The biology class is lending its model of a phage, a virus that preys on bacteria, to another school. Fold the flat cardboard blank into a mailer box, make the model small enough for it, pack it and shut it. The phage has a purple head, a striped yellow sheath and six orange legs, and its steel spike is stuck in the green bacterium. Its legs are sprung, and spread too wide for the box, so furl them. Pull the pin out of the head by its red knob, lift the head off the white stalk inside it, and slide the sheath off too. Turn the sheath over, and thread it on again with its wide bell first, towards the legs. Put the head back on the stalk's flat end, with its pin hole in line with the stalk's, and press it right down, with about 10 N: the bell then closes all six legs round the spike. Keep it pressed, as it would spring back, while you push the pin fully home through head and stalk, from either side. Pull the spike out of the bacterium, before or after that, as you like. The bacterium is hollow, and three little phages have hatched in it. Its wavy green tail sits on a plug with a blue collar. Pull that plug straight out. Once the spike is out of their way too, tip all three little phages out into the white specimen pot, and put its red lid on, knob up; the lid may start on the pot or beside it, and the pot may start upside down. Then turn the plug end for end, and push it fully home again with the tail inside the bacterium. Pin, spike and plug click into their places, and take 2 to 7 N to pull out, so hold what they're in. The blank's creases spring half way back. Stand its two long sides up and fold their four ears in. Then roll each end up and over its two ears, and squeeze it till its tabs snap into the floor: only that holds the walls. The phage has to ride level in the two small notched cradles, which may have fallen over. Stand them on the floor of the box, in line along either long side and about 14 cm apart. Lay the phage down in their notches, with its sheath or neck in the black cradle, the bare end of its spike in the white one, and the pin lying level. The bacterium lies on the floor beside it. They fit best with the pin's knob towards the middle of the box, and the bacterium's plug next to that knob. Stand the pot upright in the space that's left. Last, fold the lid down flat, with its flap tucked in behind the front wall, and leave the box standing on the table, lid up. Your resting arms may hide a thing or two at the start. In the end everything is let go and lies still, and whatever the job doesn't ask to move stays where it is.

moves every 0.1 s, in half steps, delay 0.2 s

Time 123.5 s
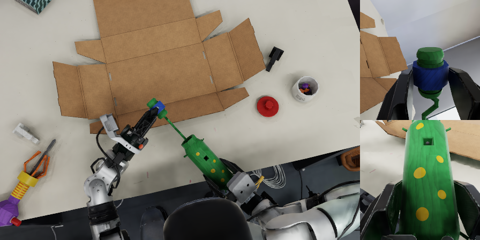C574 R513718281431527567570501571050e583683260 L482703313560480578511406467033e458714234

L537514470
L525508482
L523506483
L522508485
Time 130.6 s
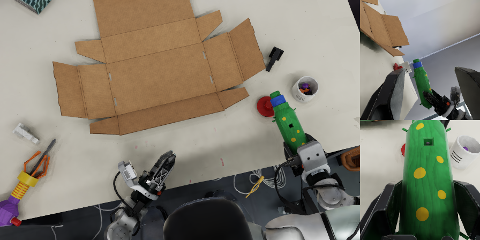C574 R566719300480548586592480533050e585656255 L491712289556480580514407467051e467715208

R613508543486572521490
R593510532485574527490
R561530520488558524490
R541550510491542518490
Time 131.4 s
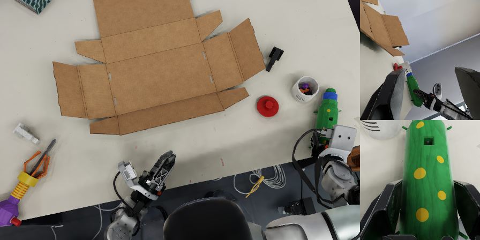C574 R588732307517562577597501477050e586662256 L491712289556480580514407467051e467715208

R509508504
R508508500
R509508498
R509508498
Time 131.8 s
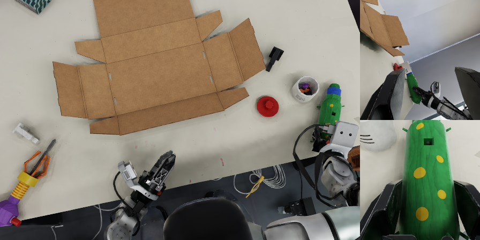C574 R590732310519559579597502475050e587664256 L491712289556480580514407467051e467715208

R509510498
R509508498
R509508498
R507508498
R507508498496502499521
R507508498496502499521
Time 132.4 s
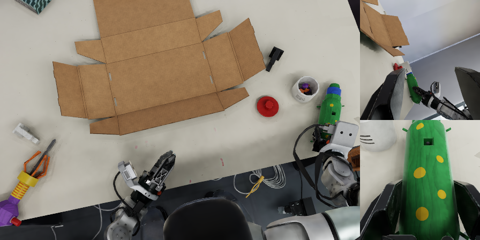C574 R590732310519558579597502475050e587665256 L491712289556480580514407467051e467715208

R509508498497502497517
R513496505
R509496504
R505496505
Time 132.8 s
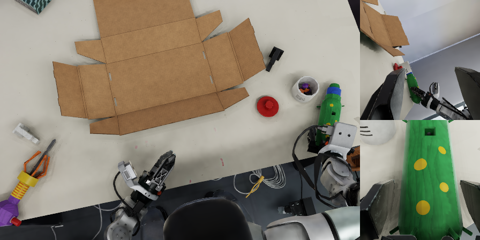C574 R590734309519561577597501475070e587665256 L491712289556480580514407467051e467715208

R503496505
R500482494
R494468482
R492456475
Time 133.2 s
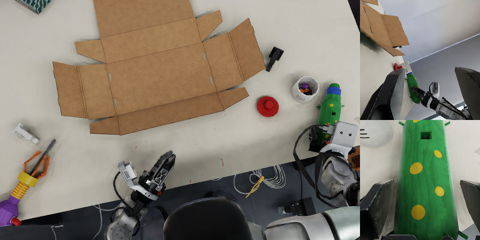C574 R591733309520560578597500475070e586664256 L491712289556480580514407467051e467715208

R492452473
R491438471
R491424469
R460464479503484505500
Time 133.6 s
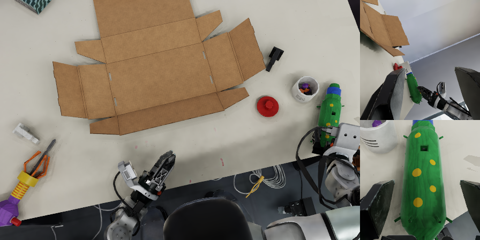C574 R589724307520558579597499476070e585657255 L491712289556480580514407467051e467715208

R431528480500466502500
R389550505500448500473
R384518534507446498473
R381518540486452497484
